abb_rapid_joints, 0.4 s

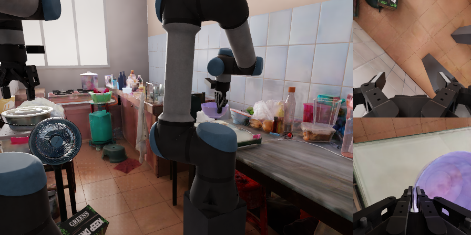R joints -235 -83 113 -129 -83 -131, 438 -588 166, 19 -6 -98, 95 -23 20, 6. L joints -204 -117 115 -89 -89 18, 331 254 308, 1 0 -100, -67 -74 -1, 85. Camera -535 154 430, 86 -44 -25, -45 -89 0
T_ROB_R: MoveAbsJ [-234.9,-83.3,113.0,-129.0,-83.2,-130.7], vmax, fine, tool0;
T_ROB_R: g_MoveTo 6.3;
T_ROB_L: MoveAbsJ [-203.7,-116.9,115.3,-88.9,-89.5,18.4], vmax, fine, tool0;
T_ROB_L: g_MoveTo 84.9;

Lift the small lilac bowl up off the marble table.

T_ROB_R: MoveAbsJ [-234.7,-82.9,112.8,-128.7,-82.8,-131.1], vmax, fine, tool0;
T_ROB_R: g_MoveTo 0.1;
